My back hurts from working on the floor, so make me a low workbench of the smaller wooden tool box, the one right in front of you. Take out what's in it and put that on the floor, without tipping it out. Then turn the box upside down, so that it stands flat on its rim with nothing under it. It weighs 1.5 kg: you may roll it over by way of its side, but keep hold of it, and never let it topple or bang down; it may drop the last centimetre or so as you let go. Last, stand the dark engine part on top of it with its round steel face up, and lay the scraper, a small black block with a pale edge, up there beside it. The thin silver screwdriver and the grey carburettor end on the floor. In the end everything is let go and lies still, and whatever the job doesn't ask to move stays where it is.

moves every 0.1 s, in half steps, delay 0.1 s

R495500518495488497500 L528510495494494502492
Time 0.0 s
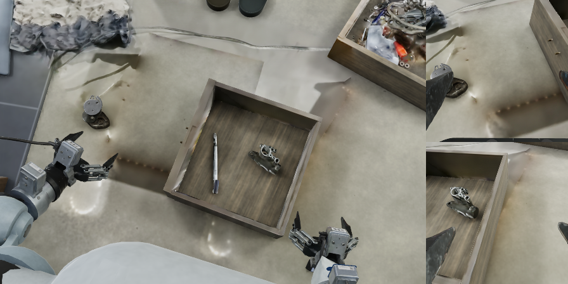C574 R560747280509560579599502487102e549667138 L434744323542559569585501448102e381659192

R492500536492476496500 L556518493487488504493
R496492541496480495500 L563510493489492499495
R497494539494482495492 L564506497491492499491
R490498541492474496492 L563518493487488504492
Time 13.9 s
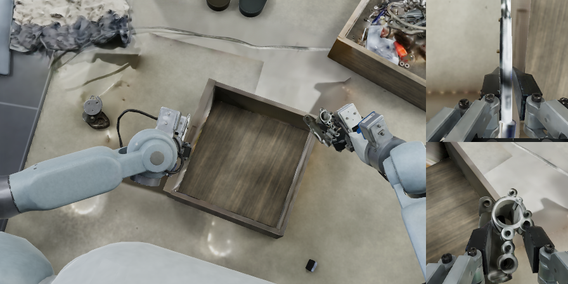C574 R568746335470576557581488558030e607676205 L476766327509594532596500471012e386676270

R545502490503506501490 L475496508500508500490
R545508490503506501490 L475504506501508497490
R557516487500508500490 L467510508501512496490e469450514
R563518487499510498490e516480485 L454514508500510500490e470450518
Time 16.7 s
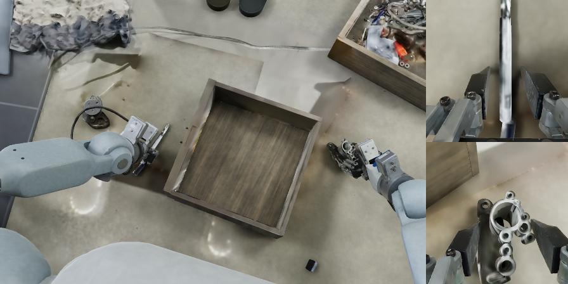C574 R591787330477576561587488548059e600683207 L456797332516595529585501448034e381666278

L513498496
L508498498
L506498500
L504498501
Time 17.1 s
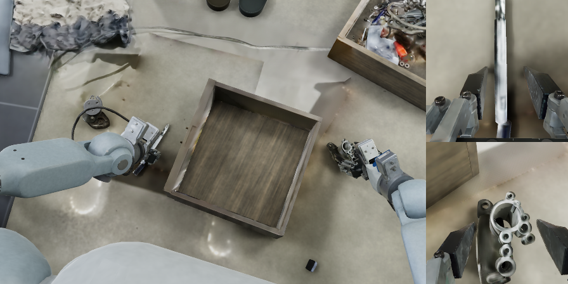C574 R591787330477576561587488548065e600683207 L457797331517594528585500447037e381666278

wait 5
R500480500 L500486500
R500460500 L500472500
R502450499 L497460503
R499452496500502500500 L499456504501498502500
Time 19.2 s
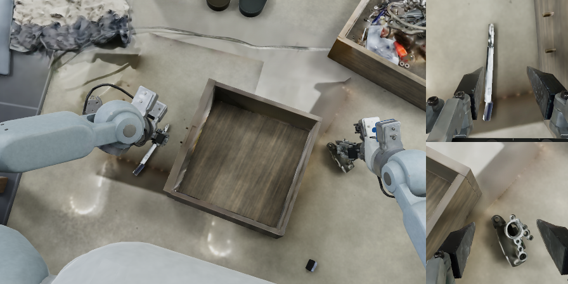C574 R586765329493587548599499517065e612669211 L465770335512597522589499454044e379657285

R463494495481522500495 L546482540497494503500e546502553
R459492496481524500495e507470571 L545484543497496503500
R456492499481524500495 L544488539495496504506
R451494498480526502500 L541490538495494504506
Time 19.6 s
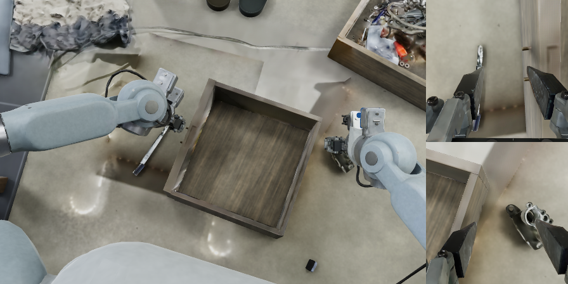C574 R578763328500593536600501498061e616663224 L474767342510598518590499457045e388659294

R458498499482524503500 L544488539497494503506e549490550
R468498499485522500500 L542488539497494503500e550478553
R485500500494514500500e499484536 L519492528
R484498503494510502500e504474539 L517494522501496502500
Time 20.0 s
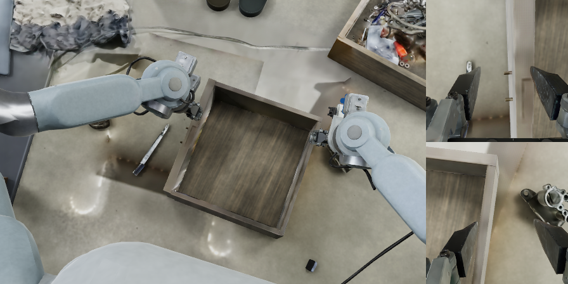C574 R569763327503597524598501482060e611666233 L483765348507599515592499461051e398658303

R492500494489512499500 L521496519497496503500
R483500499491512499500 L528492523e537474537
R489502499496508499500e500482527 L514494519e521464535
R494500500496508501500e505472528 L505498515501498502500
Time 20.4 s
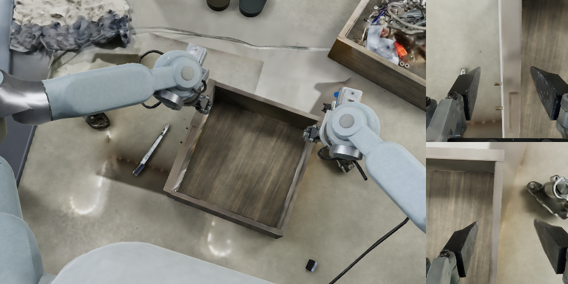C574 R566762327505598519597500474060e610663240 L488763352507599514593499463052e403657307

R501500497496508499500 L509500510
R497502497496506499500 L512496511499498503500
R492504494494506500500 L510496512e522474524
R492502496496506499500e499482523 L512496511498498501500e521468527
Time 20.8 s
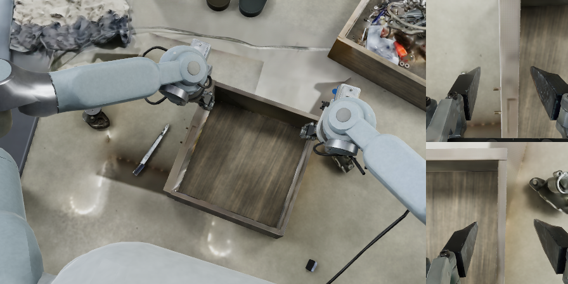C574 R564762327505599516595500470060e610660244 L490763353505599513593500464052e407654310

R494502500496506499500e501476525 L505496515
R497500499496506499500 L506498513
L506500505
R503504495 Le510482512
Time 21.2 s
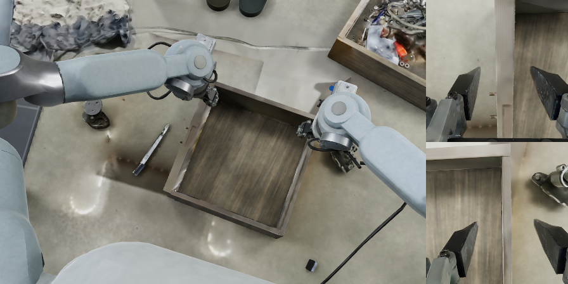C574 R563762327505599513594499466060e610658248 L492763355505599513593500464052e410650314

R501504497e502490506 Le507482510
R501504497e502490506 L497498503
R503502497
R503502497
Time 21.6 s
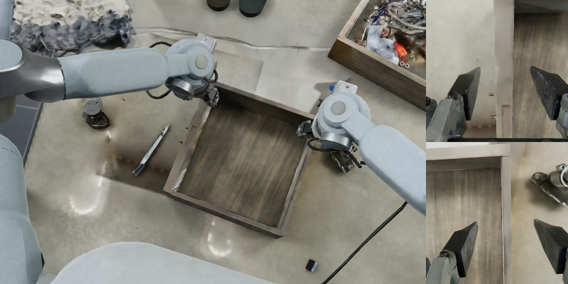C574 R563762327505599513594499466060e610657248 L492762355505599513593500464052e411648315

R501502496
R501502497
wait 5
R502530499 L499530498
R501560497 L499560496
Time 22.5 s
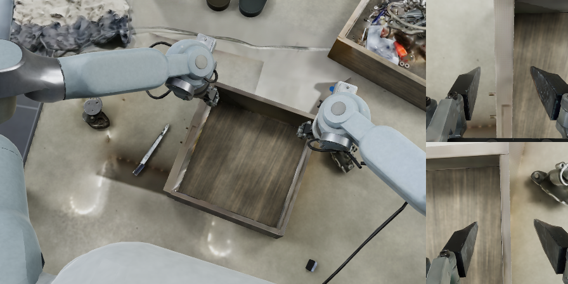C574 R563763327505599513594499465060e610657248 L492763356505599513593500464052e411649315

R500572487 L496574489
R499548490 L495550491
R501538496499500498485 L497538497498500501492e521500508
R498538501500500500485e488504514 L499536503500500500492e524496509
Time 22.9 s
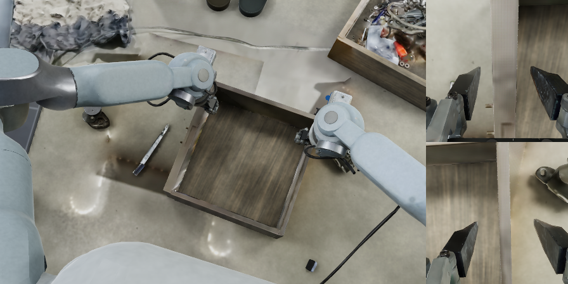C574 R563773326506599513594499465057e607661249 L492774354505599512593499464051e415653314

R496540495498500501489e490502516 L495534504501500502494
R503528497 L497528503
R501520502 L498524501
R498518501 L497520499
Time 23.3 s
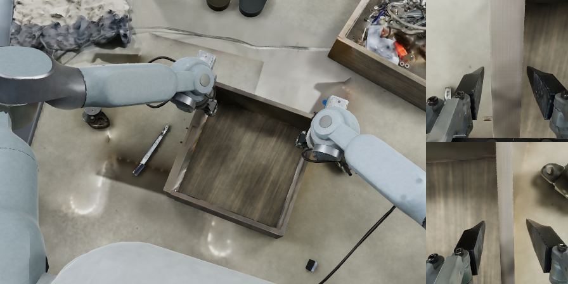C574 R563780326505599513594499465044e605662251 L492780354505599512593500464044e418654315

R497518497 L499516498e515494508
R499518496 L500516500e518492509
R497518499e495496512 L499514504
R497518499e494494514 L497514505
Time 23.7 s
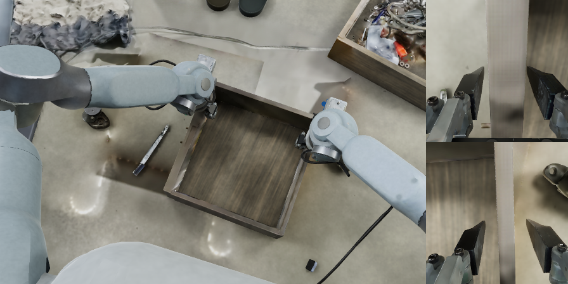C574 R563783326505599513594499465044e604663251 L492784354505599512593499464044e420654316

R500508500 L500510500
L499506498
Le506494505
Le506494505
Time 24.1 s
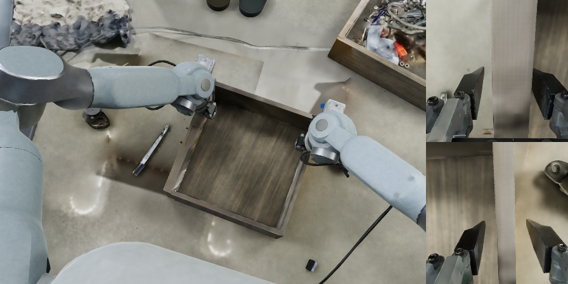C574 R564785326506599513594499465044e604662253 L492785354505599512594500465044e421654316

hold
hold
hold
hold
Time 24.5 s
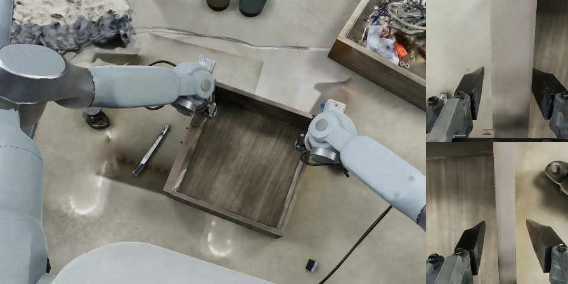C574 R563785326506599513594499465044e604662253 L492785354505599512593500464044e422653316

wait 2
R498500501500500500460 L500500500500500500460
R498500501500500500460 L502500499500500500460
R501474502506500498468 L502474499506500498468
R501448502511500495488 L503448501511500496477
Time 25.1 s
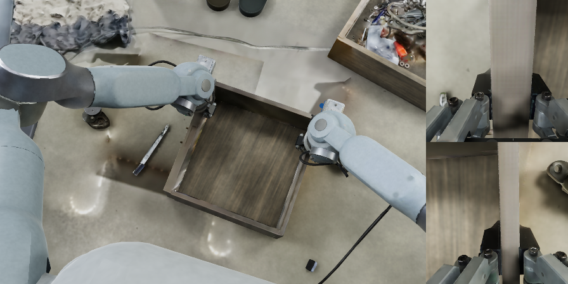C574 R563784326506599513594499465012e604661252 L492785354505599513594500465023e421653316

R501416510520498492490 L504416507520502492477
R502398518530498489489 L507396515530502489477
R505398524534496487489 L509396516534500487490
R505410524536496487490 L509408516534500487490
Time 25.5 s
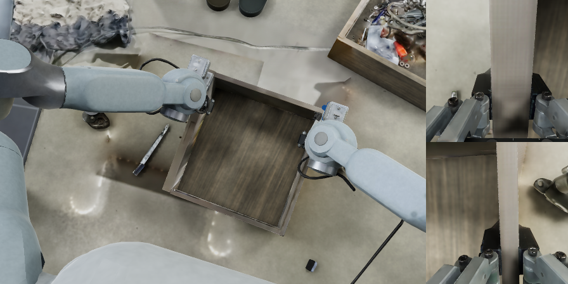C574 R564769328512595529594499465012e611657247 L492769356511595529594500465024e410647315

R506418527536496487490 L510416520536500487490
R507422529534496487490e515500466 L511420522534500487490e457500478
R508426533534496487490e511506469 L512426524534500487490e466506477
R510428539536498489490 L513428529536498487490
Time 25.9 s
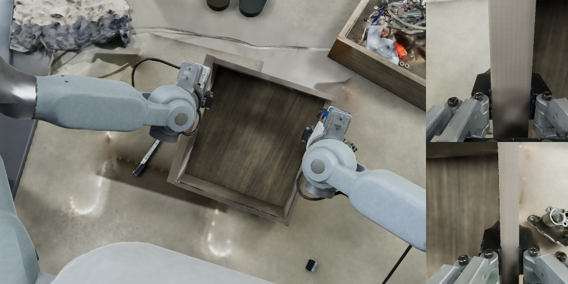C574 R566753334520583552594498467012e615655241 L494753361519583552594500466024e401644312

R511434541536498489490 L514432531536498487490
R511438541536498489490 L512438532534498487490
R511446541536496489490 L511446530534498487490
R512448545536496487490 L514450531536498487490e498526488
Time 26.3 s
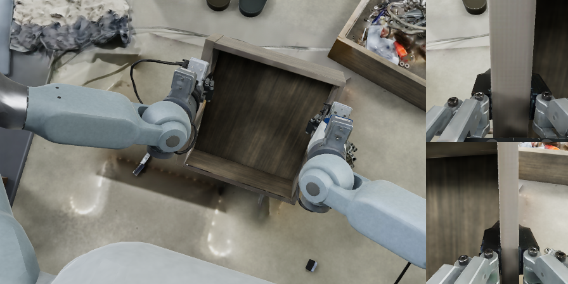C574 R568740342525564572595499468012e616655237 L496739368524565572595500467024e398646309

R514456544536498487490 L514456531536498487490e505534488
R514460544536498489490e487528492 L515460533534496487490
R513466542536498489490e485532492 L516466533534498487490
R514470540536498489490 L516468533536498489490
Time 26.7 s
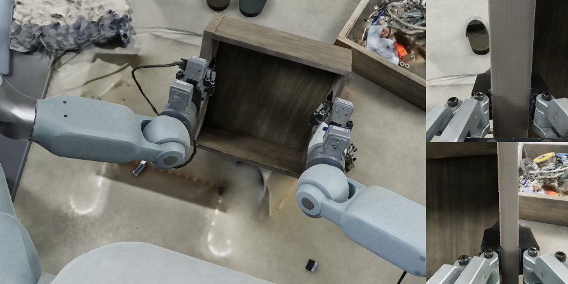C574 R571732351528541587595499469012e614659237 L498731375527542586595500470024e400652308

R511478536536498489490 L511476530536498489490
R511484534536498489490 L512484526536498489490e524560476
R507496529536498489490 L509496522536500489490e525574465
R506504525536498487490e450564495 L508506519536500489490
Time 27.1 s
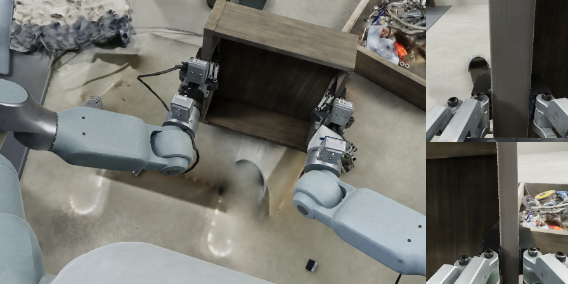C574 R573728358529515594595500470012e609666238 L500727380529516595596501471024e406661305

R505514517536500487490e440576487 L506514513536500489490
R507520510532500490490 L509516510533500492490e543580451
R506516506521500493490 L508512506522500495490e524566449
R500508508509500495490e470532484 L501510504510500497490
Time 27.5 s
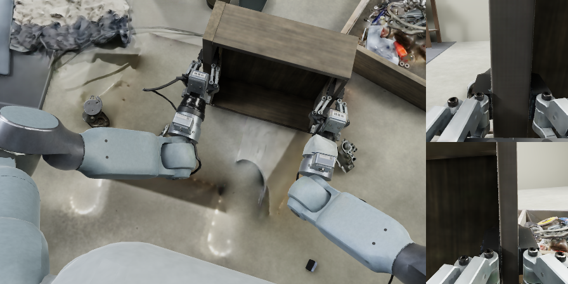C574 R574732360529491595596500471012e599678237 L500730382528492596596501471024e413675298

R499502509e478528476 L502506506
R502504506 L506504505e501522475
R503504503 L507504502e499524471
R500502506 L503504501
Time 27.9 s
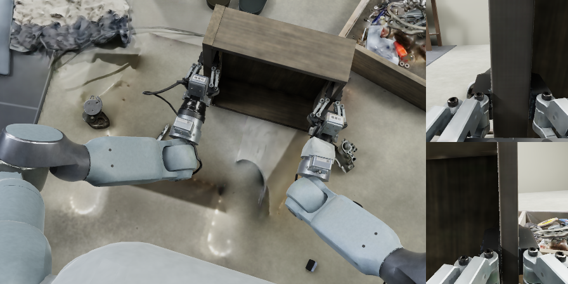C574 R574735361529489595596499470012e594683234 L500733382528489595596501471024e414681293

R499504504e483520478 L503506501
R499506503e487520477 L504506499
R499506498 L503506497e497512484
R497506499 L503506497e497510484
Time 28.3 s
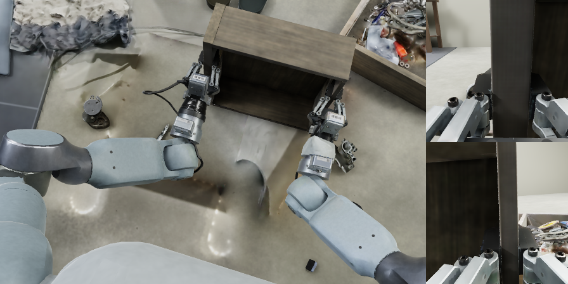C574 R574734361529487595596500471012e592685232 L501733383528488595596500472024e415682291

R497506499 L501506496
R497506499 L503506495
R497506499 L503506495
R497506499 L503506495
R497506499 L503506497
R497506499 L503506497
R497506499 L503506495
R497506499 L503506495
R497506499 L503506497
R497506499 L503506497
R497506499497500499540 L503506495498500501527
R497506499497500499539 L503506495498500501527
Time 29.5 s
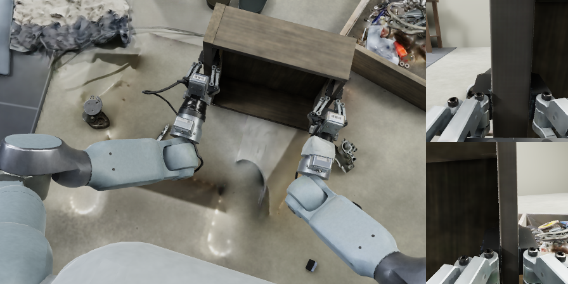C574 R574734362529488595596499470015e592686232 L501733383528488595596500472025e415683289

R499502498500500500532 L501504497500500500523
R502500499500500500513 L499498503500500500507
hold
L496498501
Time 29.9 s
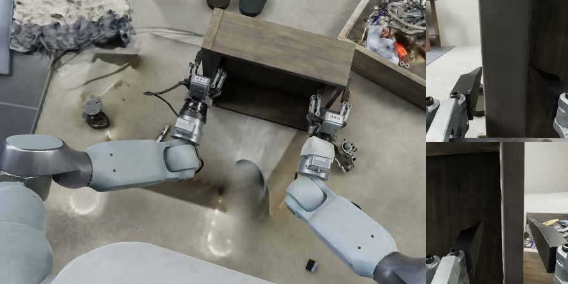C574 R574735361529488595596499471050e592686232 L502734382529489595596501471049e415684289

L495498504
L497498503
R493494471495492504511 L488494474494506500512
R485488444488486508511 L481488445485512500512
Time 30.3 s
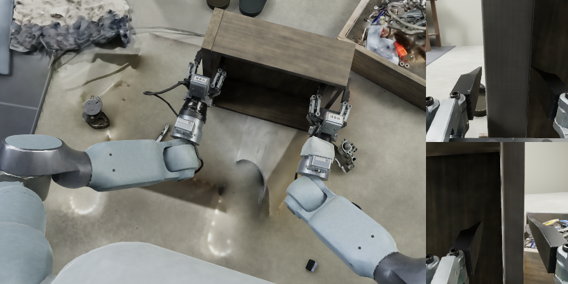C574 R574735361528489595596499472052e593685230 L501733382529489595596500471051e412683288

R482488434486486509508 L481490431481516500508e409476463
R472480437485482513511e550472417 L492484427480520498511e409474457
R472478437483480514509e550464411 L484478434478518496509
R488464455479480515514 L490464455474522498514
